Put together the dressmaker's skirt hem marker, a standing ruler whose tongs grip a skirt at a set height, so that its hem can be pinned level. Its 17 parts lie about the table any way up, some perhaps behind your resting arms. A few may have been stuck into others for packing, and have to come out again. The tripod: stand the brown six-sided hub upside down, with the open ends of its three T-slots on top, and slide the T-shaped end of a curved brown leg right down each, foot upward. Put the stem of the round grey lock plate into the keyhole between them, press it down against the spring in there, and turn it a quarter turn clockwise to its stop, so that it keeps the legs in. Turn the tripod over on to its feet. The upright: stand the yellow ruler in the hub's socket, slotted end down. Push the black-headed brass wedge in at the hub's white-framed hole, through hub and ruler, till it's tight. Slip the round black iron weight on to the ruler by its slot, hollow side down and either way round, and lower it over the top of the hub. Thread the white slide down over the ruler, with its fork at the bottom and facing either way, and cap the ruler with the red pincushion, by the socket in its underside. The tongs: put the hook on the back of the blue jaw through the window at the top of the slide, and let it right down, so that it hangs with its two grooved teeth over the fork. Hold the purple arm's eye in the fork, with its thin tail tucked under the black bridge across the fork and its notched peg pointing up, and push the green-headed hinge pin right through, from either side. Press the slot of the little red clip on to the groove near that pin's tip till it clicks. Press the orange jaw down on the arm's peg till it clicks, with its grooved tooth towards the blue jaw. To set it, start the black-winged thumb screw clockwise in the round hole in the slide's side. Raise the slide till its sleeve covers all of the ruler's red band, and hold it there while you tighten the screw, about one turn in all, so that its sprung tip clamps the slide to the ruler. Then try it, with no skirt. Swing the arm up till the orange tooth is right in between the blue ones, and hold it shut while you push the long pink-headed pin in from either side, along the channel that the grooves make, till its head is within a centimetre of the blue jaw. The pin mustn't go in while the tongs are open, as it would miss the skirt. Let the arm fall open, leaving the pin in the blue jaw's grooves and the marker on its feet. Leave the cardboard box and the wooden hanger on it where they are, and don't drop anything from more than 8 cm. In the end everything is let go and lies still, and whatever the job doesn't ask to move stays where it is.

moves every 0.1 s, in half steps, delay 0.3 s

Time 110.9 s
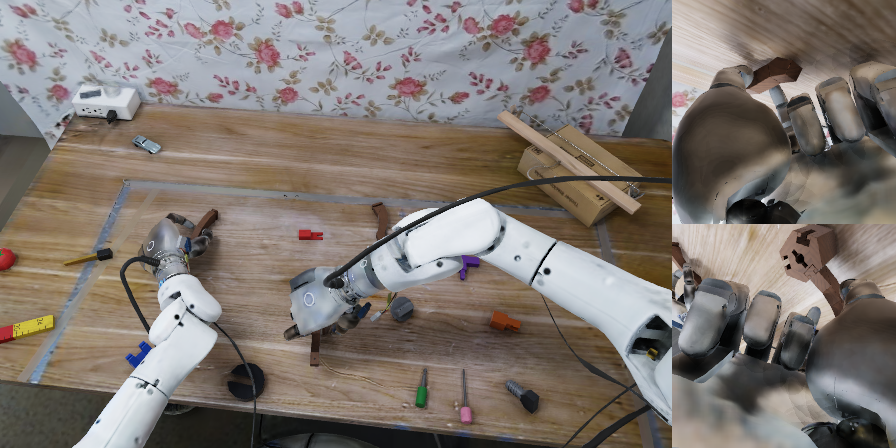C553 R495704343500600498600500496029e592625294 L431719408530571563410499544023e424667268

L504504498500500500492
L504504498500502500492
L504478498
L502454498
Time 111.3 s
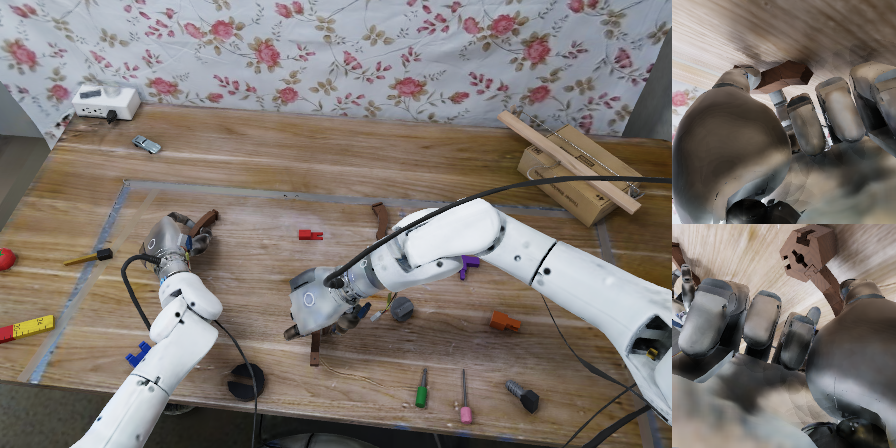C553 R495704343500600498600500496029e592625294 L431719409530571564410499544011e424666268

L500434500
L500434500
L500462500
L502488500
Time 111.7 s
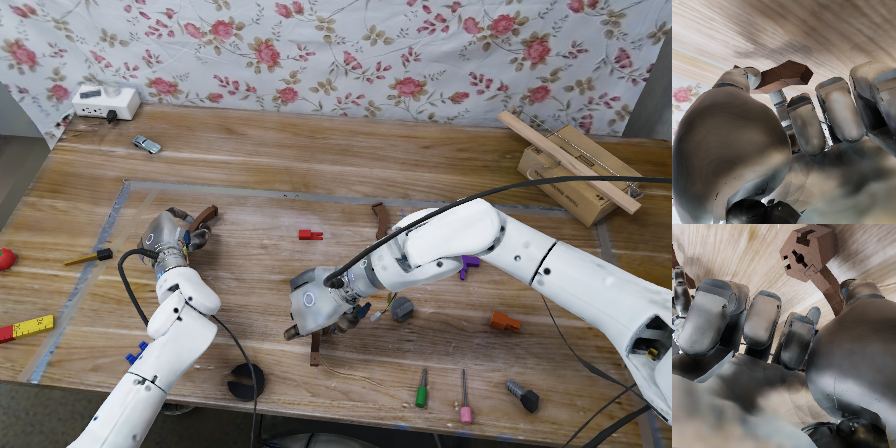C553 R495704343500600498600500496029e592625294 L432713409531571563411499545011e423666268

hold
hold
hold
hold
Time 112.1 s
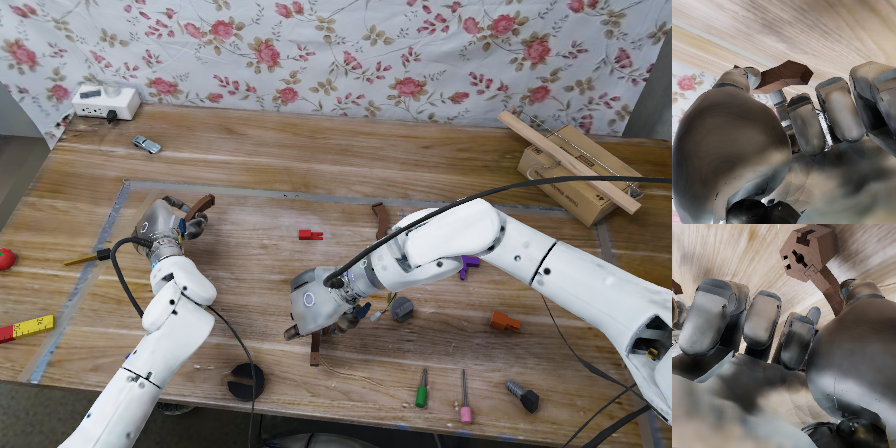C553 R495704343500600498600500496029e593625293 L432707409531571563411499545011e421666267

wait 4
R502492494491504515500
R503484488482510529500
R513486489478514533500
R511488485478514533500
R509488485478514535500
R511488485478514535500
R511488483474516538500
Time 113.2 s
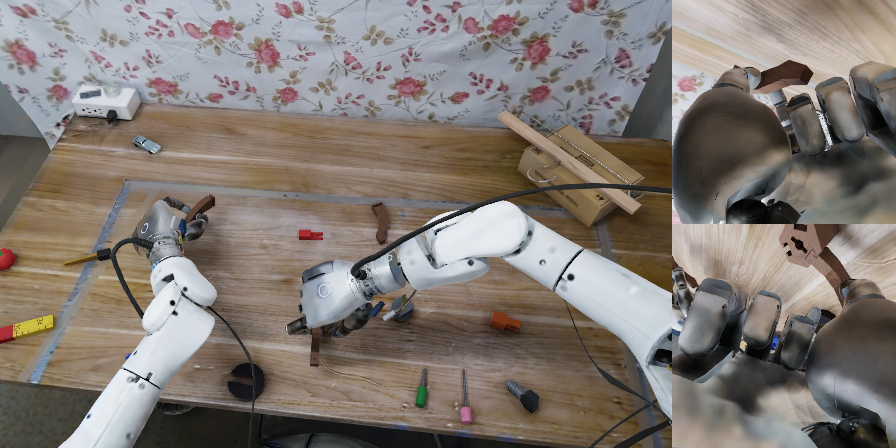C553 R495700340479597487598519490029e596626290 L432707409531571563411499545011e421666267

R511488481472516540500
R513490481470518540500
R513490481468520540500
R511488479466520540500
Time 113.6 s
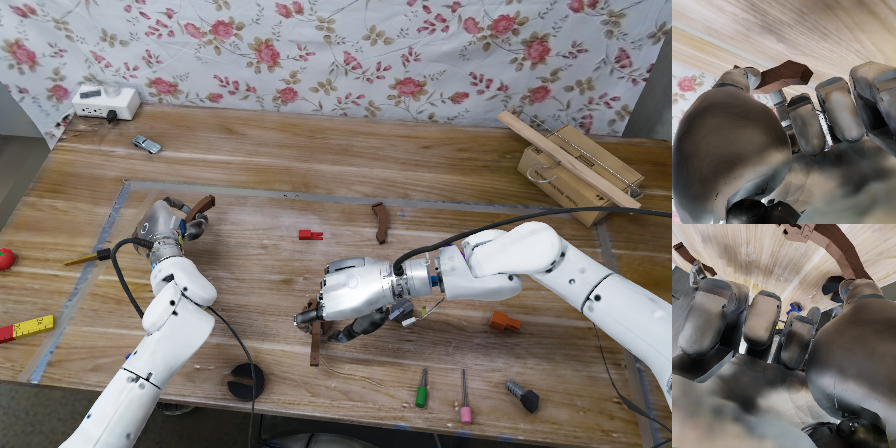C553 R496694337448581474585546474030e599629283 L432707409531571563411499545011e421666267

R511490479462520540500
R511490479462522540500
R507492478462522540500
R506492476460520539500
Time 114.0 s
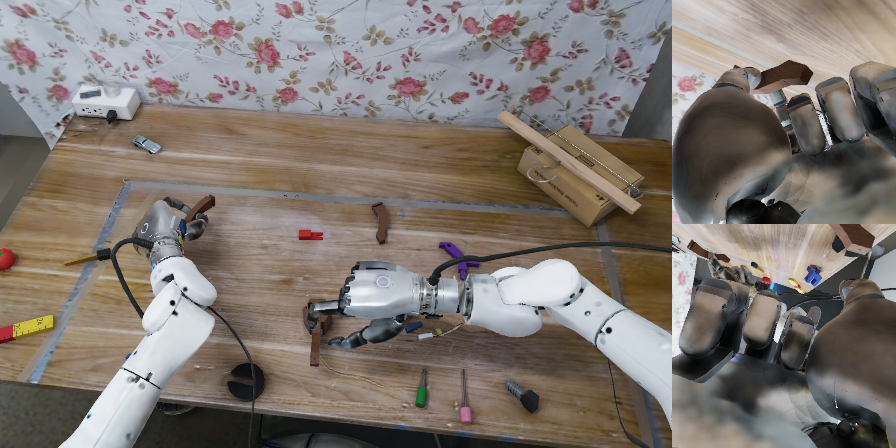C553 R498688334423554467563560451030e599635278 L432707409531571563411499545011e421666267

R507492478458520537500
R507492480458520537500
R505494478458520537500e490542444
R503494480456520535500e494538440
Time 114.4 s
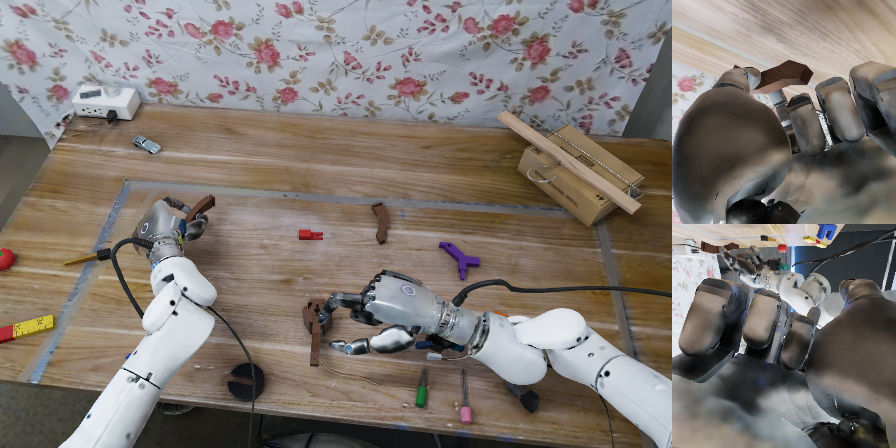C553 R499683333408525470539559430030e598641272 L432707409531571563411499545011e421666267

R505492484454520535500
R505492484454520533500
R505496484454518531500
R503496484452516531500
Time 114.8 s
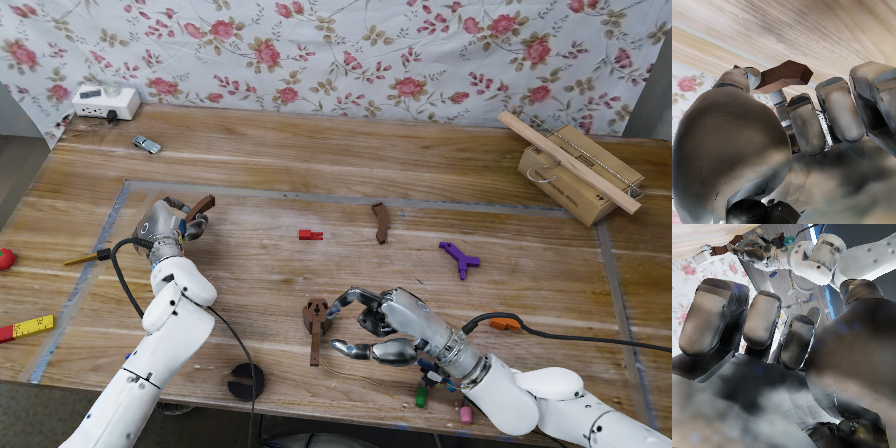C553 R501678332402491483512542410030e597647263 L432707409531571563411499545011e421666267

R503494490452516531500
R503492492452514529505
R504492494452512529505
R504490500450510527500
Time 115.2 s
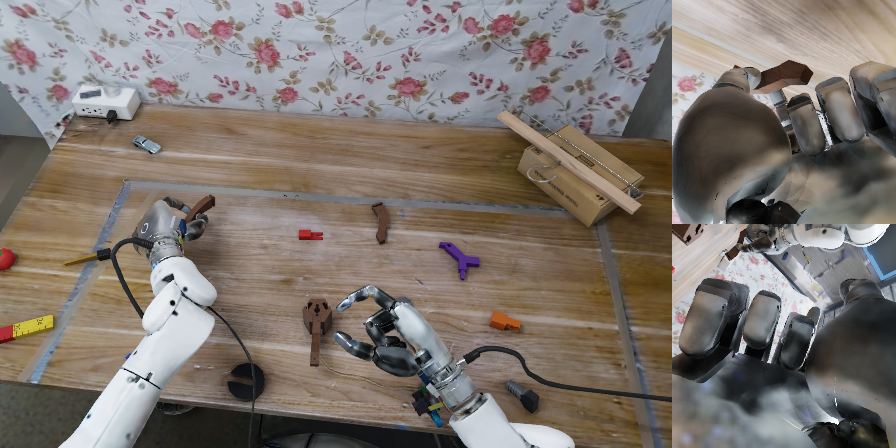C553 R504674333407463508489506401030e600647253 L432707409531571563411499545011e421666267

R504490502448510527500
R504486506450508527500e529468476
R503486508450506527500
R507486516450504527500
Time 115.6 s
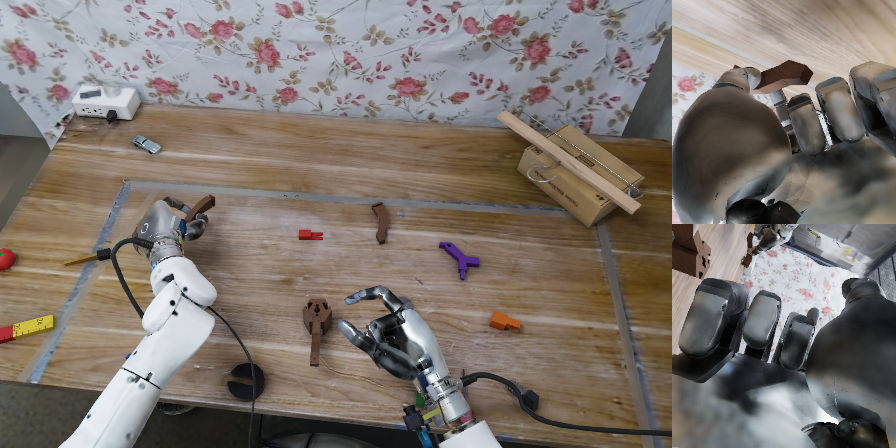C553 R507673336417453530482473406033e604644248 L432707409531571563411499545011e421666267

R507484518449502525500
R508480524449498525500
R508478528451496525500
R510476531453496525500
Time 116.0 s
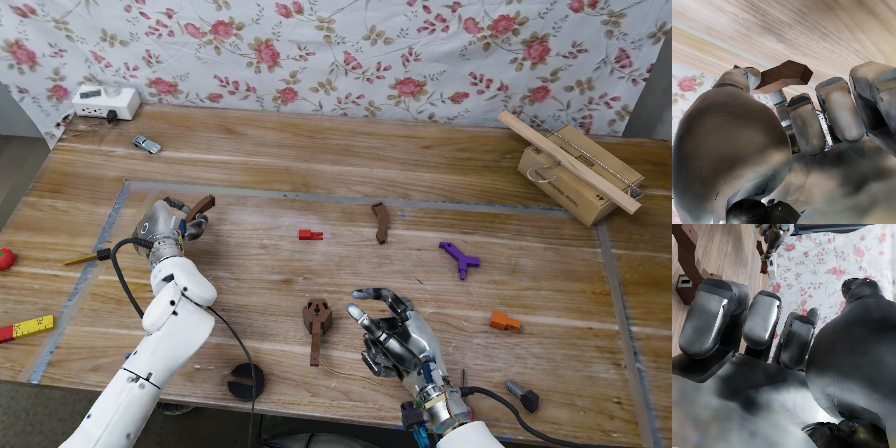C553 R510672341430455555487432428033e611634246 L432707409531571563411499545011e421666267

R510472535453494525500
R506474524477496513500
R501476512
R498496502
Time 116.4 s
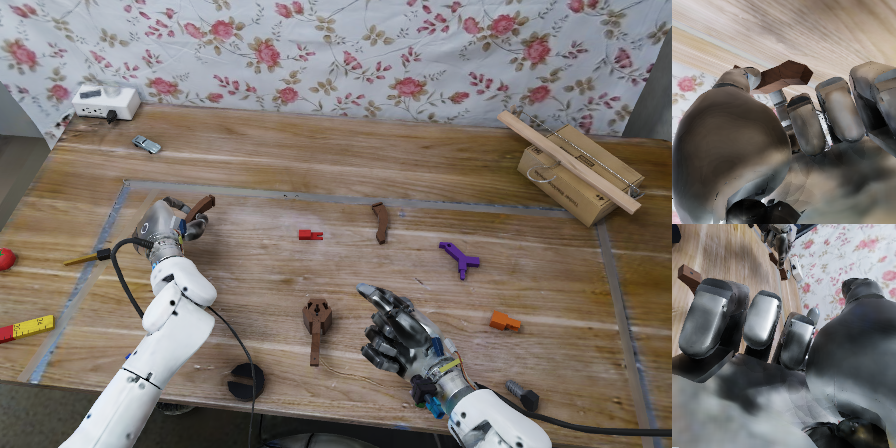C553 R512671346437467570505408461033e616623248 L432707409531571563411499545011e421666267

hold
hold
L538480466507508478492
L574460433513516455492
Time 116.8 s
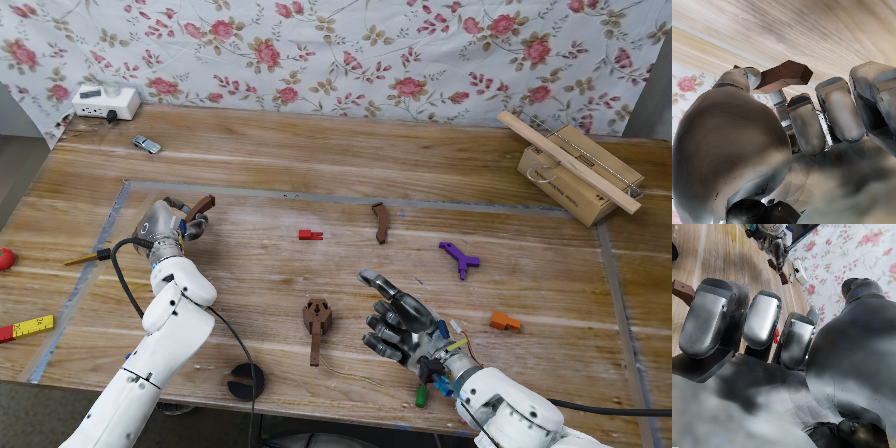C553 R513668348437466570506408460033e618619249 L432707409531571563411499545011e421667266

L585454410511520447492
L580458405507518447492
L582452407501518448492
L584454406495520446492
L583448411489518449492
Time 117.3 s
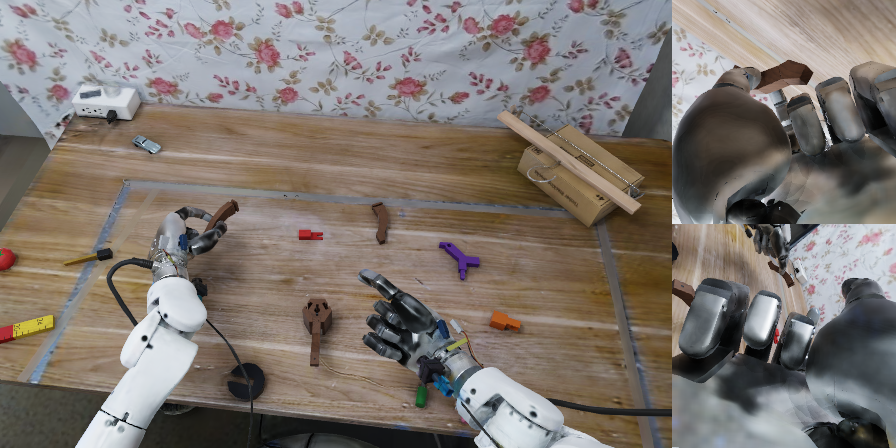C553 R513668348437466570506408460033e618619249 L450697395561550562422524558011e420669249

L581448413485516451492
L585444414477516453493e520500463
L585446416471516456493e527502482
L580440427468516464493
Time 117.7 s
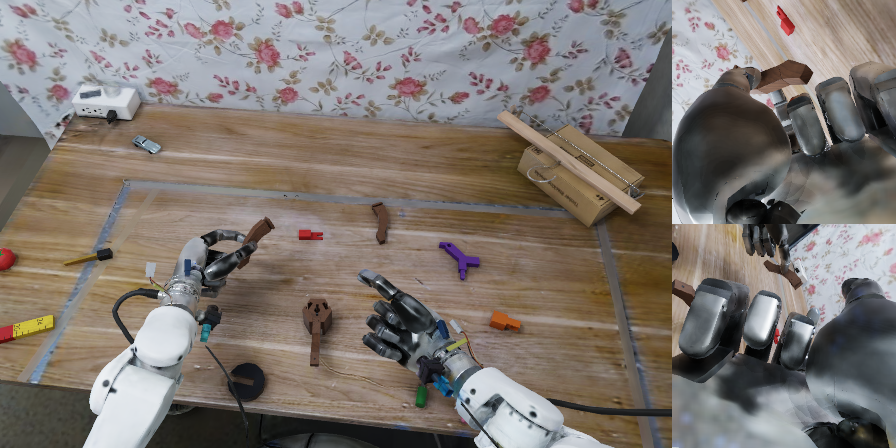C553 R513668348437466570506408460033e618619249 L466689378582530549443551564011e422670236

L576440431464514468493
L569436448468510474493
L561438458471506478493
L549456457465508486493e440496594
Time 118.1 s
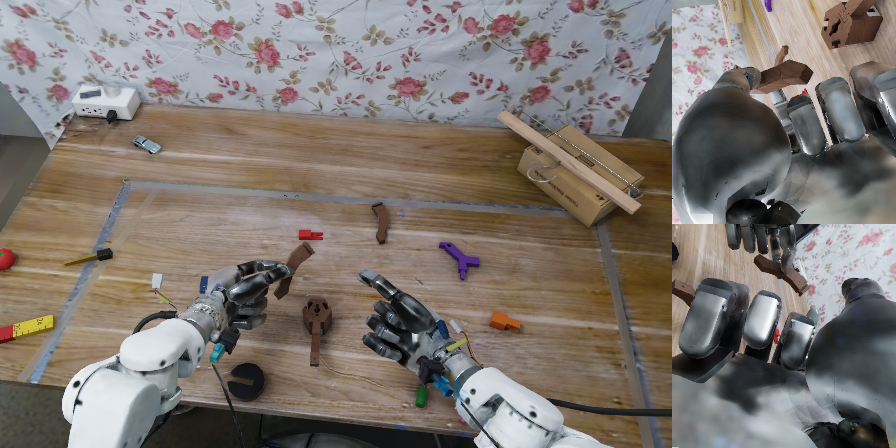C553 R513668348437466570506408460033e618619249 L484682359593515533469579552011e427670233

L551462445457510489493e233404651
L537466454463510492493e246404634
L507508453460506503493e289408610
L474554464459500513493e354426571
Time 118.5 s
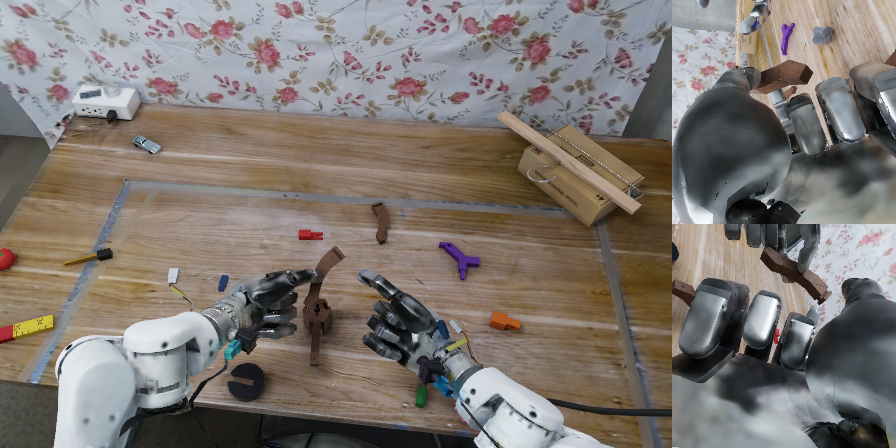C553 R513668348437466570506408460033e618619249 L497672353596505527484589543011e424670242

L461560484471496516493e428456533
L474528504495498512493e488492503
L496500504e513510491
Le519516489
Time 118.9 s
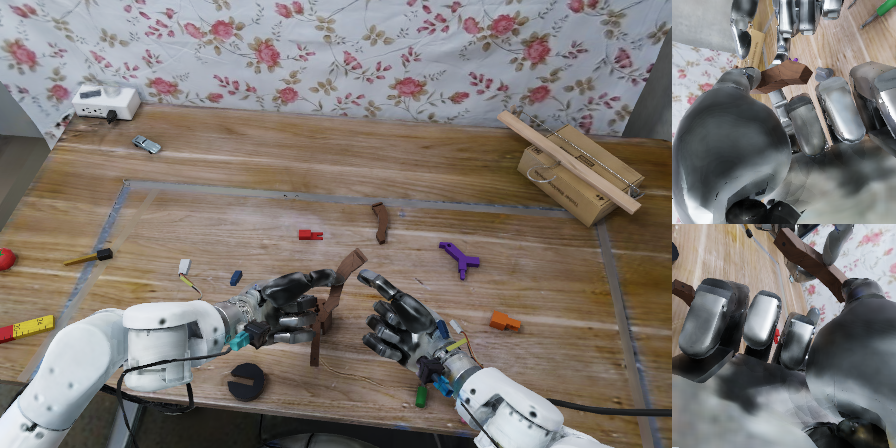C553 R513668348437466570506408460034e618619249 L501669347597504522489595529011e397660257

Le521518487
L500496502e523518485
Le523518485
Le521518485
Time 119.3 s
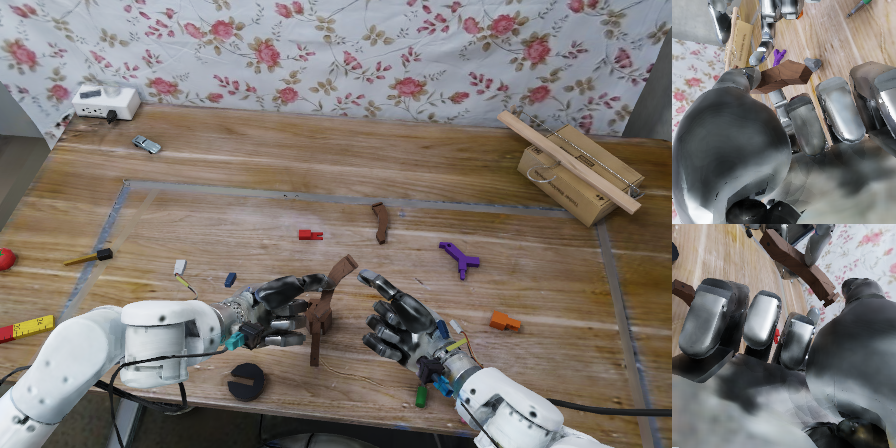C553 R513668348437466570506408460034e617620249 L499671347597508522486595528011e394657259

Le521518485
Le521518485
R480504501498500500500
R466508504496502498500
R464504504
R472498508
R479496513
R485496513
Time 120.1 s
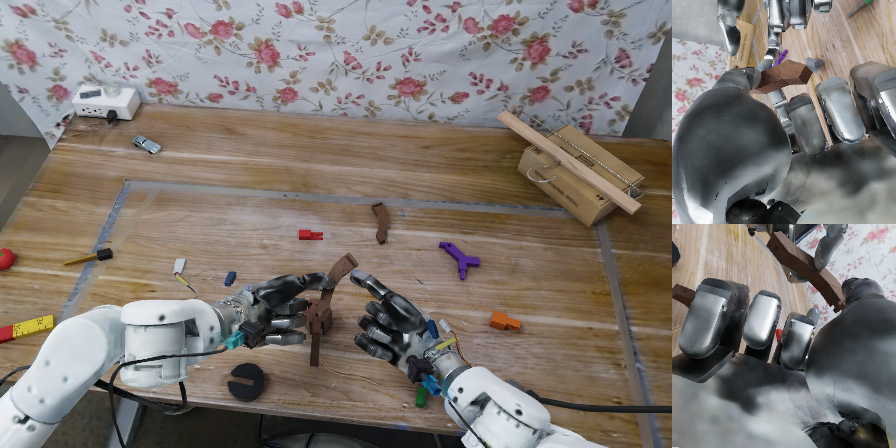C553 R509669349437468571505408462034e616623251 L499670348597508522486595528011e394657259

R489492513500500500493
R491492513500502500493
R491490515
R493492510
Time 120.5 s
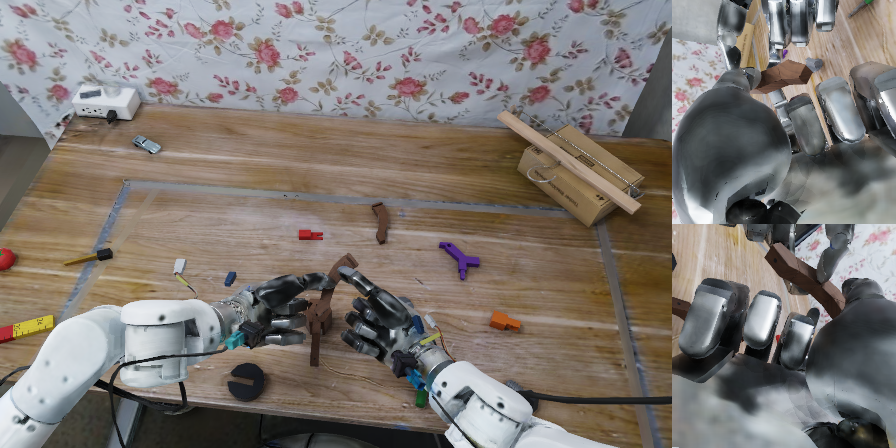C553 R505670350437468571505407463033e614626253 L499670347597508522486595528011e394657259

R499494512502500500493
R501496512500500500493
R501496508500500500478
R500494504502500500480
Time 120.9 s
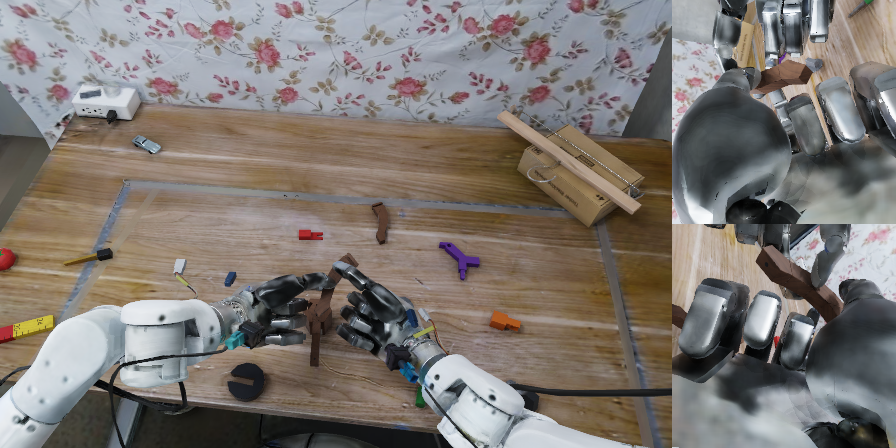C553 R503669352437468571504407463027e613628255 L499670347597508522486595528011e394657259

R500498502500500500492
R500500502500500500492
R500500502500500500492
hold
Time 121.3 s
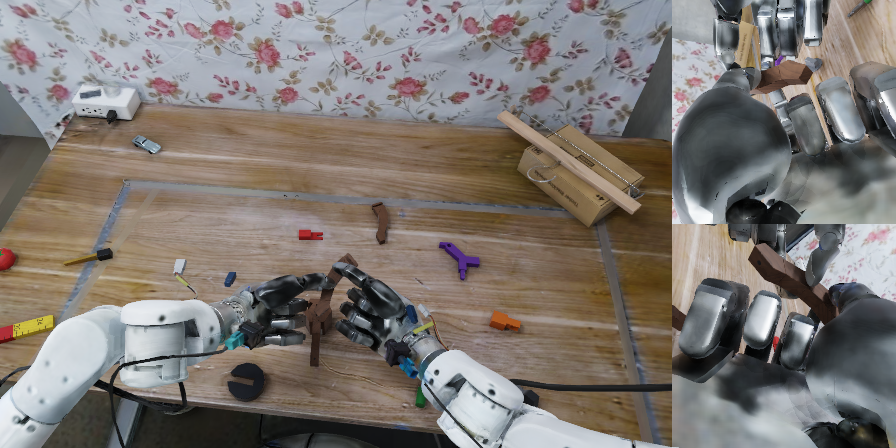C553 R503668353437468571504407462011e613628256 L499671347597508522486595528011e394657259

L502500500500500500525
L500500500500500500525
L500500500500500500516
Le488490505
L480500495e466474498
L463498490
L457502493
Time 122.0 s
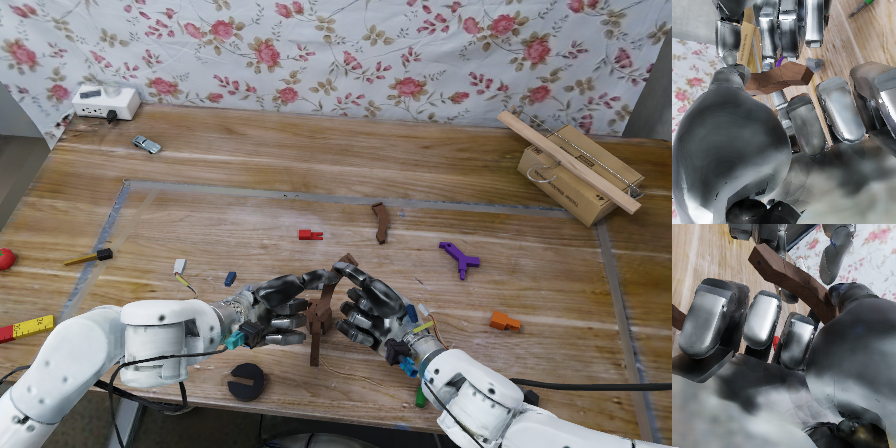C553 R503668354437468571504407463011e613628256 L499670348597507523486595528029e393656259

L472502498
L478502497e462462498
L480500497e456456501
L476506496
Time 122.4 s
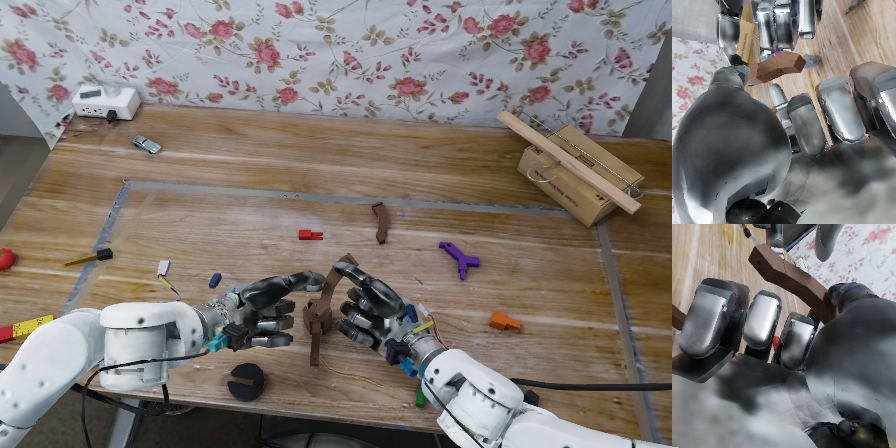C553 R503668354437468571504407463011e613628256 L494670346597507522486595528029e387651257

L482506493
L482502497
L482500497e472466498
L482500499e470460498
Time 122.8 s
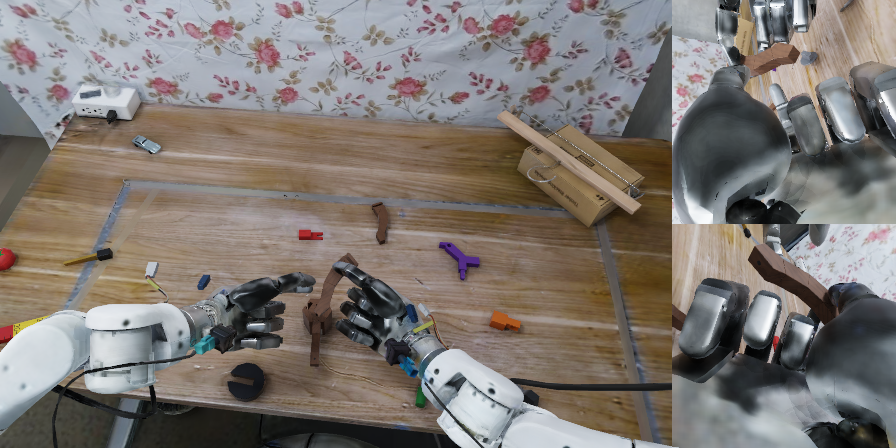C553 R503668354437468571504407463011e613628256 L491669346597507522486595528029e381646257

L486504497
L492506497
hold
hold
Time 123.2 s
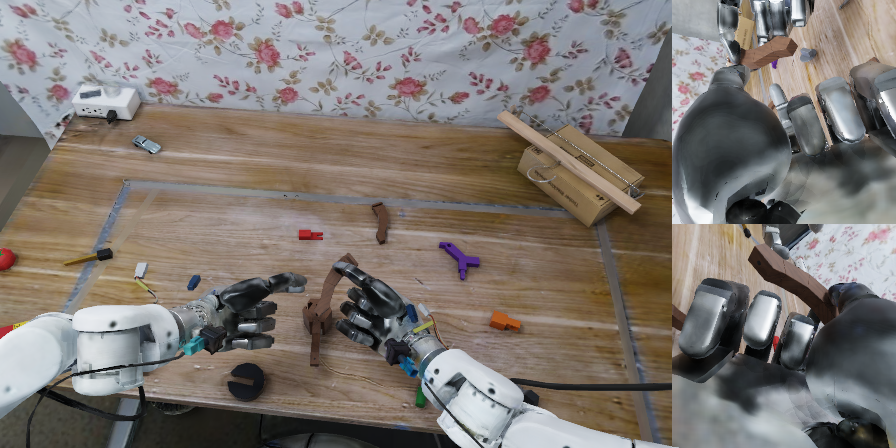C553 R503668354437468571504407463011e613628256 L488669345597508522486595528029e377641256

hold
hold
hold
hold
R500512502511486481493 L495488522508506497500
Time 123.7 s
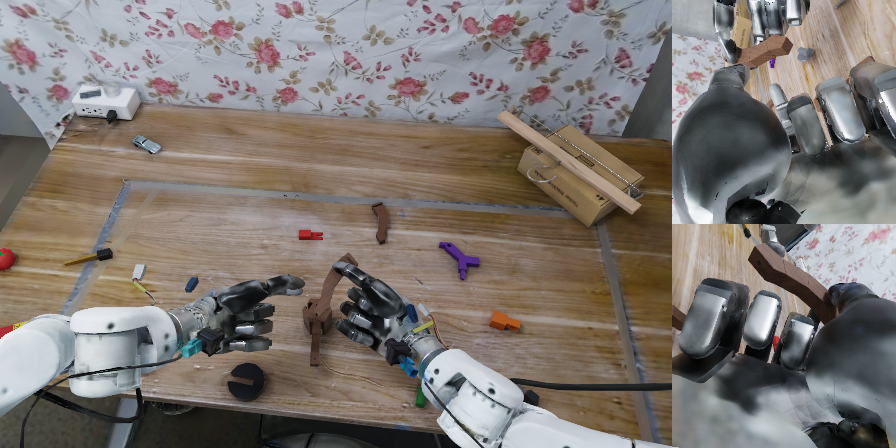C553 R503668354437468571504407463011e613627256 L487669345597508522486595528029e376640255

R498524504520470465493 L493476543518512493500
R509532513523468456493 L480486571526516492500
R511528517525468454493 L477500584527518490500
R509526517525466454493 L477530582525516490500
R509526517525466456493 L484552571521514491500
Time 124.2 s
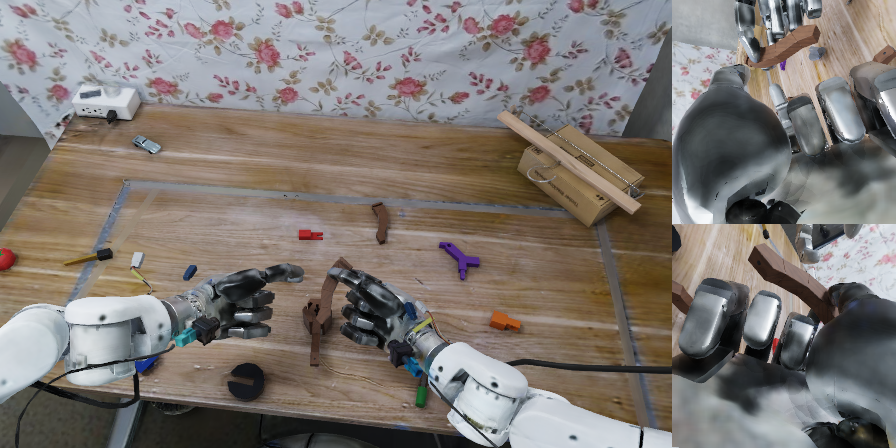C553 R501671353423473558496411454011e614625257 L487666350599502516492592537029e376639256

R509526517525468456493 L491562553516512493500
R505524516525468456493 L493558545514510493500
R501522514523466458493 L498534526506506496500
R501522514523466458493 L501516510
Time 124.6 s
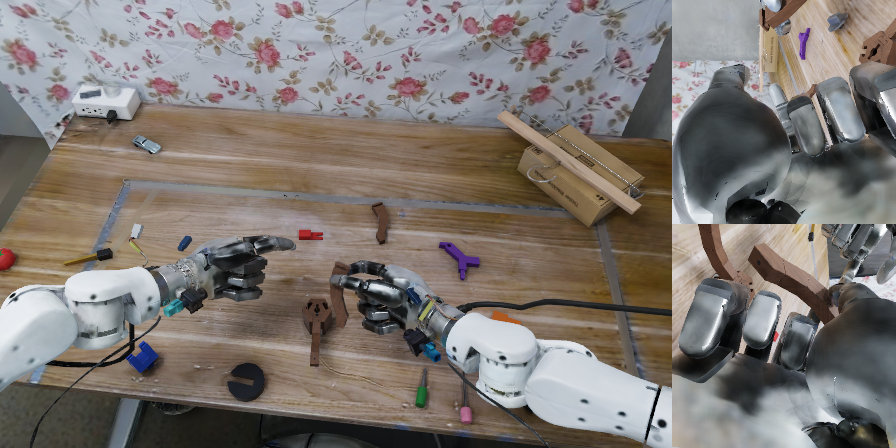C553 R501677354406493533484424437011e615621261 L483672365600494504503584555029e378642260

R501524514525468458493 L506498502
R501526512523466458493
R499526510523466456493
R501524512523466456493e482504535
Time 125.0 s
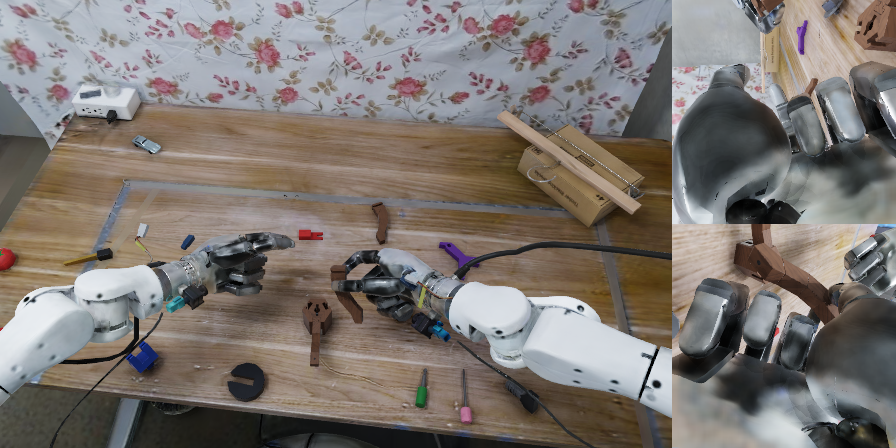C553 R501683356402520509481443420011e613619268 L482677370600492500507581558029e381644262

R497524508523466458493e480506535
R497526508524468460493
R496528506523466458493
R498530506521466457493
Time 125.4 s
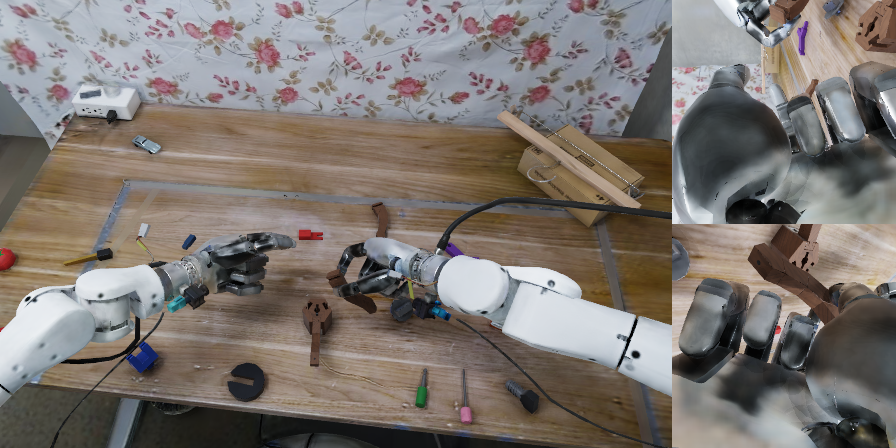C553 R501689357414550491489464407011e610619275 L483677370600492500507581558029e381644262

R498528506521466457493
R498528506523466458493
R498528504521466459493
R500530504519468459493
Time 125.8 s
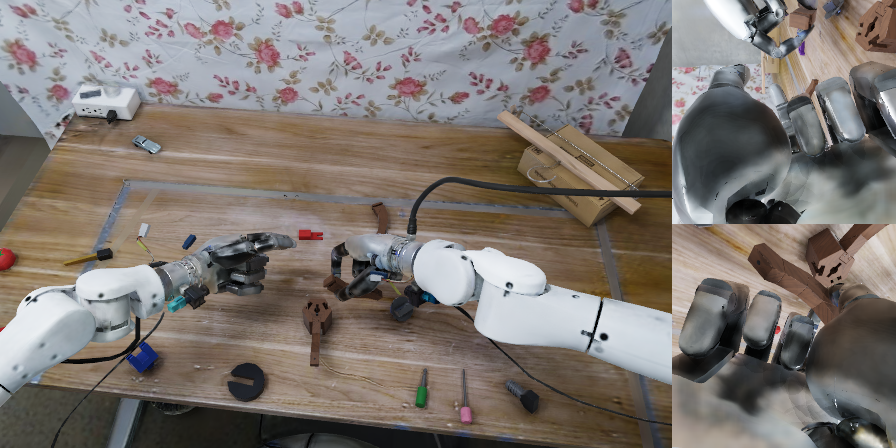C553 R501695358436575483504482402011e605618283 L483677370600492500507581558029e381644262

R500526506520470463493
R500526504518472465493
R502524502516474467493
R500522502516476471493
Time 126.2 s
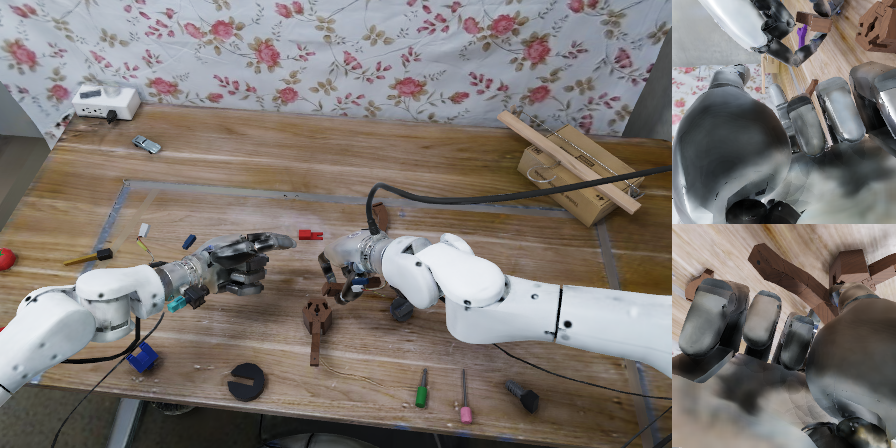C553 R500701359465593486525494403011e599615292 L483677370600492500507581558029e381644262

R502522504516478471493
R502524502514478471493
R502516500507486484493
R504508500502496494493
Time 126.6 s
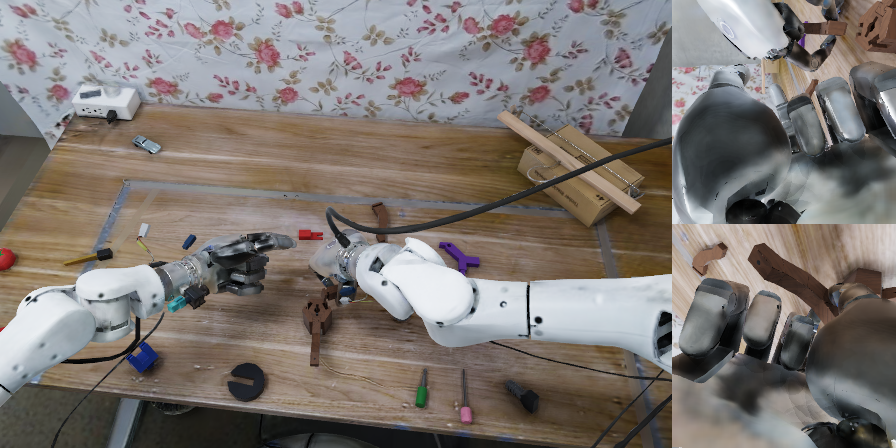C553 R500705360492600495543499410011e593613299 L483677370600492500507581558029e381644262

R506502502
R504502502
R504502500
hold
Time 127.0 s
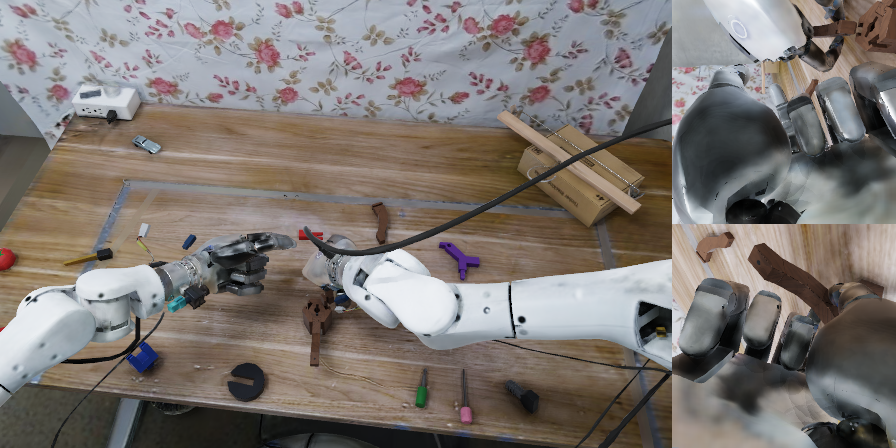C553 R500707360499600498548499412011e590612301 L483677370600492500507581558029e381644262

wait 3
R502506500
R500512500
R500512500
R498510498
R498506498
R498504498
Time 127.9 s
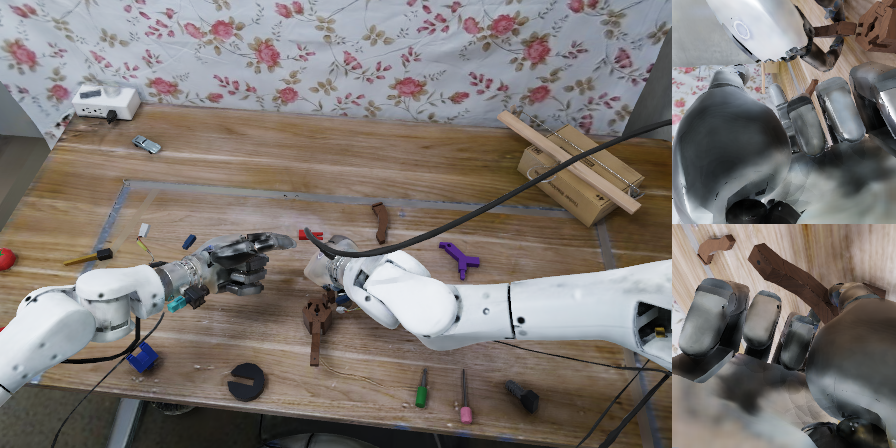C553 R501708361500600499548499412011e590612301 L483677370600492500507581558029e381644262

R498502496
R498502496
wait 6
R500504500
R500506502
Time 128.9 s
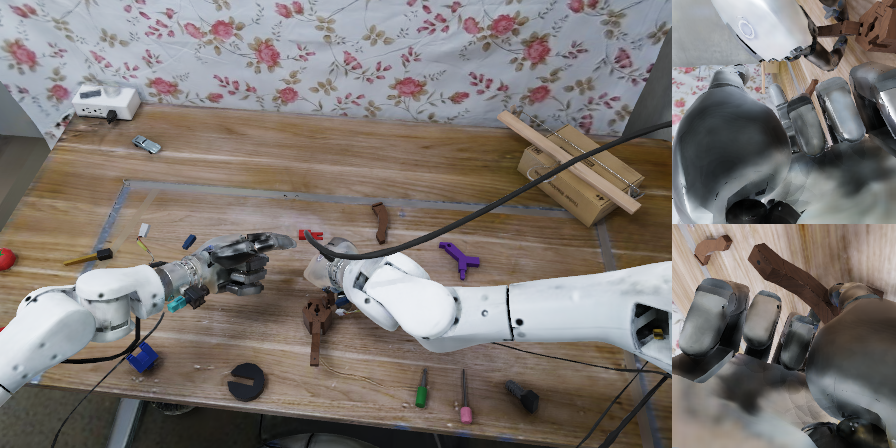C553 R501709360500600498548499412011e590613301 L483677370600492500507581558029e381644262

R502510502
R502510502
R502508500
hold
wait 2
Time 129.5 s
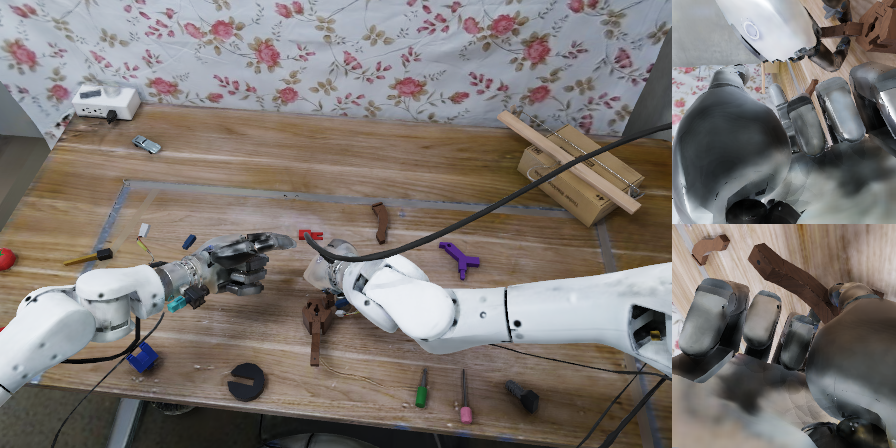C553 R501711360500600498548499412011e589613301 L483677370600492500507581558029e381644262

hold
R500506500
R500514500
R500518500
R500518498
R500512498
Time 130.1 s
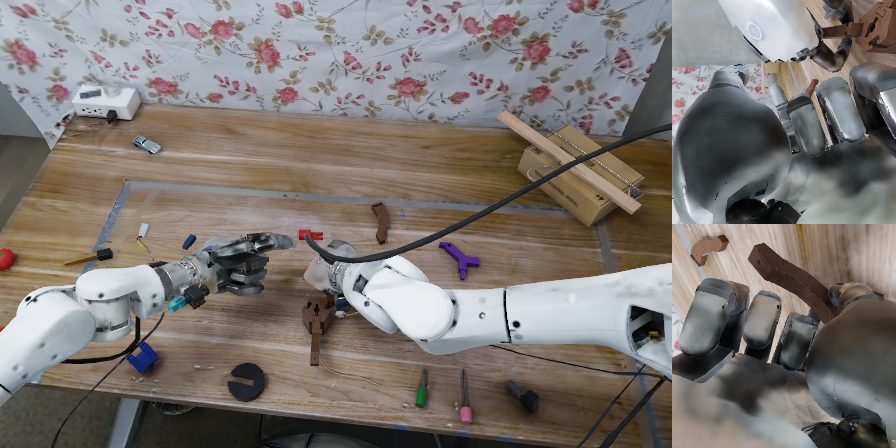C553 R501711361500600498548499412011e589614301 L483677370600492500507581558029e381644262

R500512498500498498493
R500512500
R500512500
R500506500
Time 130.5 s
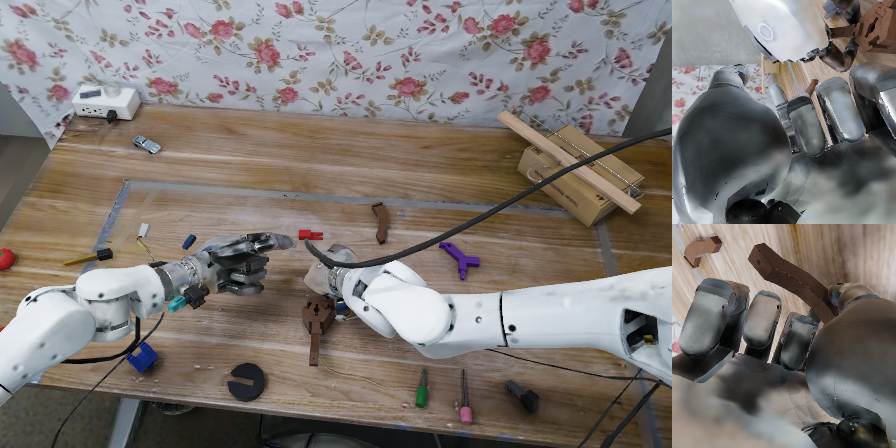C553 R501715361500600499548499412011e588615301 L483677370600492500507581558029e381644262

hold
R502504498
R502504498
hold
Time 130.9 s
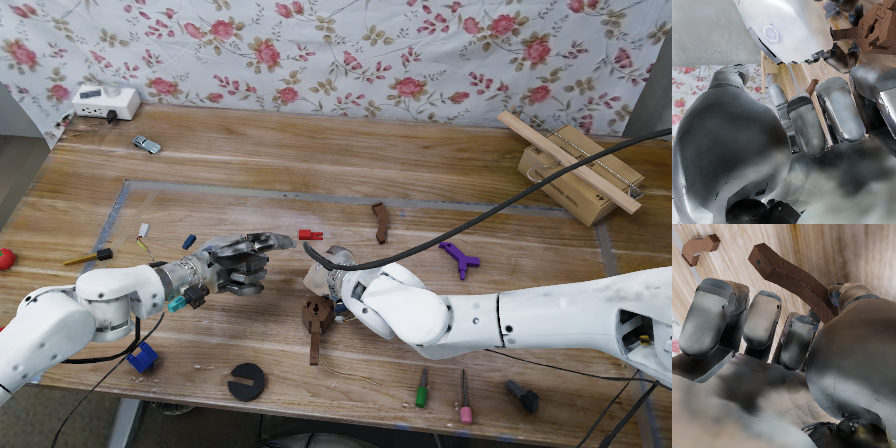C553 R501716361500600499549499413011e588616301 L483677370600492500507581558029e381644262

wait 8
R500502500500500500525
R500500500500500500525
R502496500500500500514
R504490504
R504468504
R504446506
R501432510
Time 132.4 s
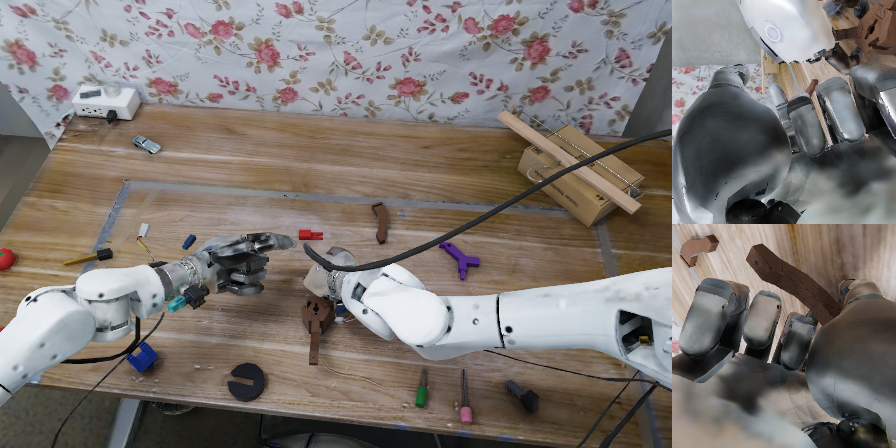C553 R501716360500600499549499413029e588616301 L483677370600492500507581558029e381644262

R499430512
R499454510
R499476508
R502490506
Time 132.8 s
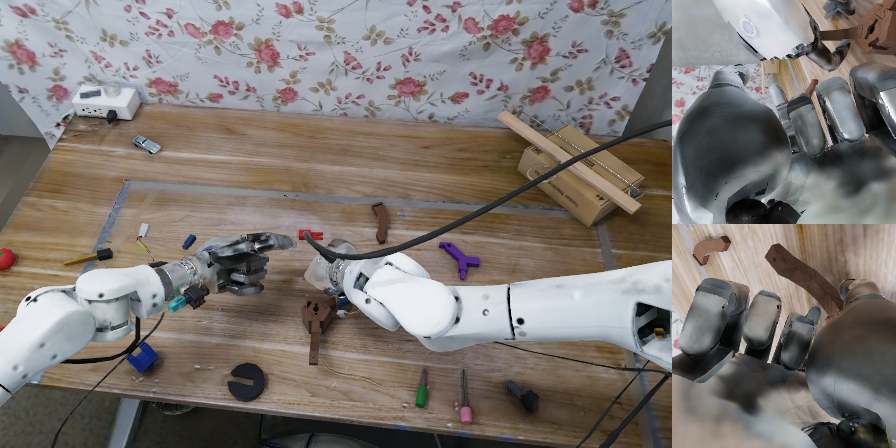C553 R501708360501600498549498413029e590612301 L483677370600492500507581558029e381644262

R502494506
R500494506
R500494506
R500494504
R500496504
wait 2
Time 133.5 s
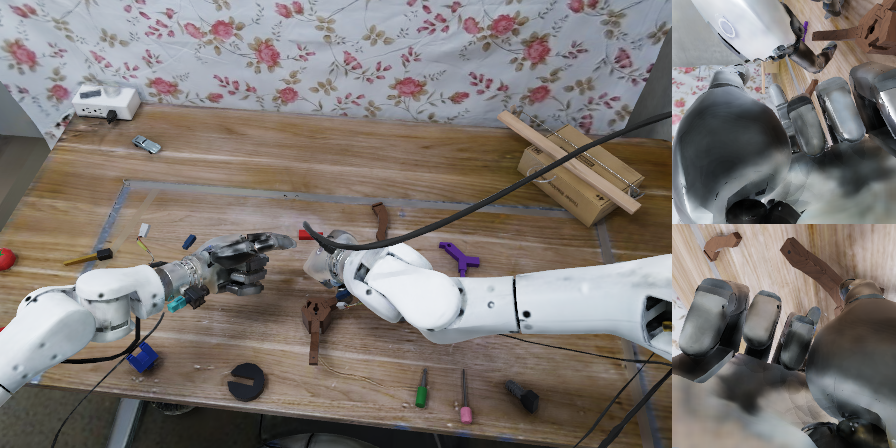C553 R501704361500600499549499413029e591609301 L483677370600492500507581558029e381644262

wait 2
R529460488504492496500
R559420478510484493500
R579396479513478491500
R583392477513476489500
R593390486517470487505
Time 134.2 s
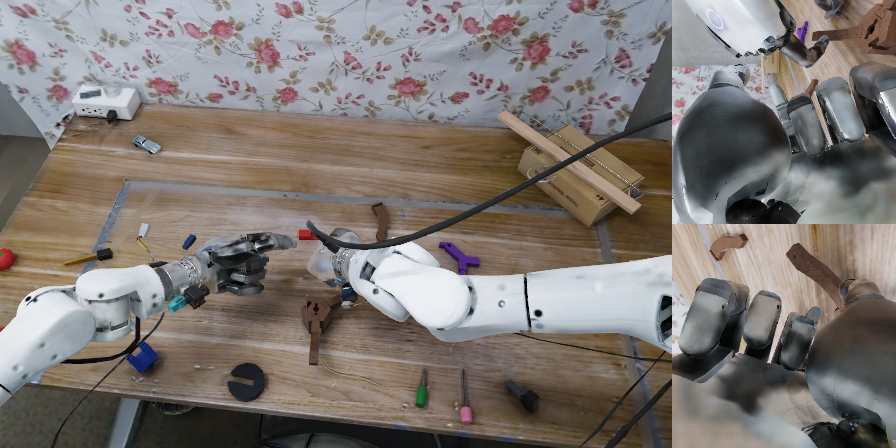C553 R506697359503600502554500416029e597604296 L483677370600492500507581558029e381644262

R600388498521464485505
R589442538525460482505
R569496574529456482500
R540564586521464483500
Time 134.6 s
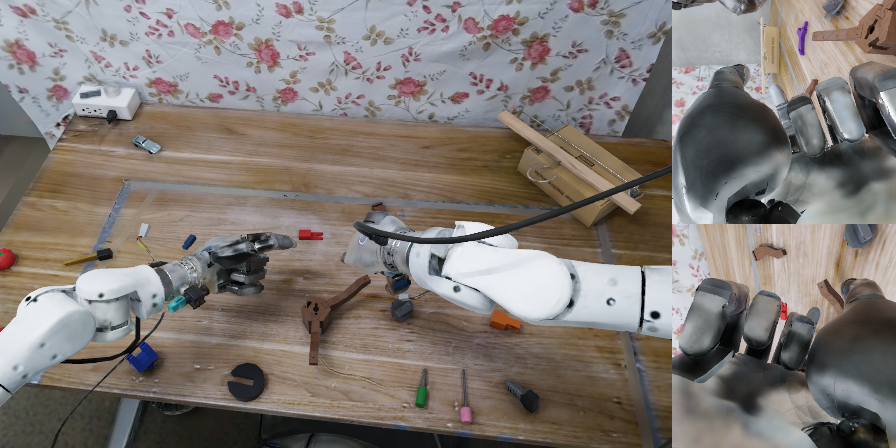C553 R522679355509599512569502428032e611593284 L483677370600492500507581558029e381644262

R516602589513472485500
R491622579509474487500
R485624573507478490500
R484614561503484492500
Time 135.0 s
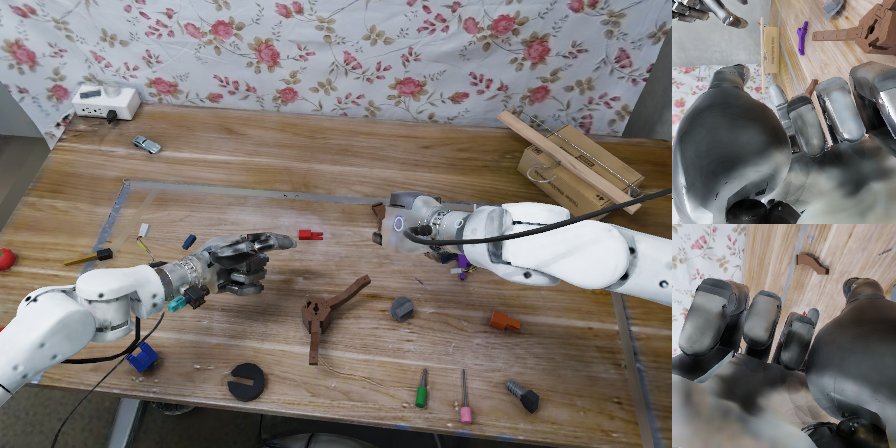C553 R532682373514592536589505454035e612592280 L483677370600492500507581558029e381644262

R483602553503486492500
R483588547504488494500e449560541
R483580543504490496500e450558533
R484578539504490496500
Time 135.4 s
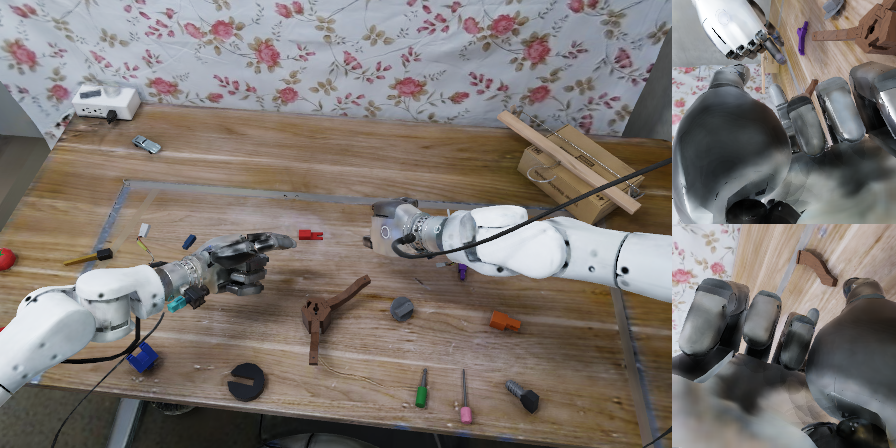C553 R530700386514589543594502465035e603599293 L483677370600492500507581558029e381644262

R484576539504490496500
R489548521
R496522502
R496506496
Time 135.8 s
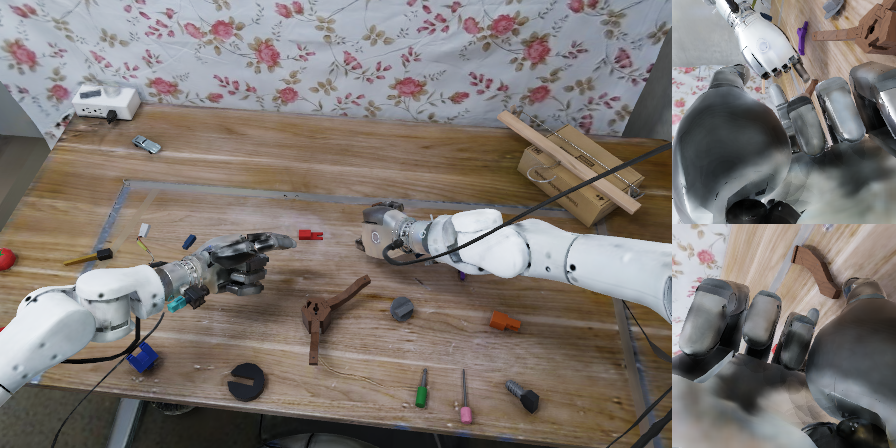C553 R527714397514587548596500473035e593608300 L483677370600492500507581558029e381644262

R496504498
R496504496
R496504496
R496502496
